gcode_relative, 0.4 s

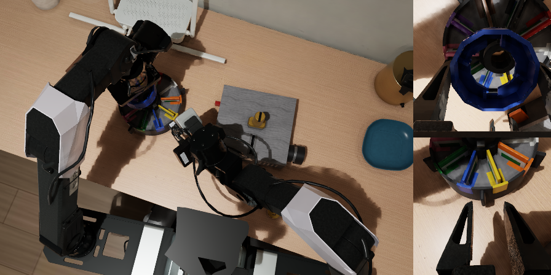R 290 124 89, 46 67 -59, 78 -62 -9, 29. L 355 239 120, 9 10 -99, 77 -64 0, 79. Camera 99 21 929, 22 5 -98, 21 -98 0

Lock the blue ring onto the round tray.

T1 G91 G1 X-2.5 Y4.7 Z-16.7 A-2.3 B-1.8 C-0.8 S27.9
T2 G91 G1 X3.3 Y-6.0 Z-3.8 A-0.5 B0.3 C0.4 S38.0
